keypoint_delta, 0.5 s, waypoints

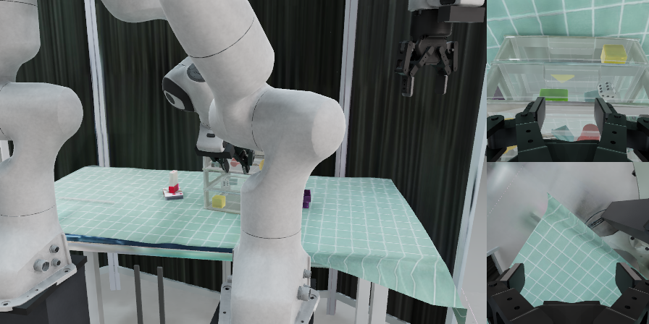R 363 95 882, 1 100 -1, -89 0 -45, 85. L -19 326 1133, 20 82 54, -94 0 35, 47. Camera 468, 0 26 96, 100 0 0

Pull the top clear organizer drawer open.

R500500500500500500500500500 L501501500490501503509502496
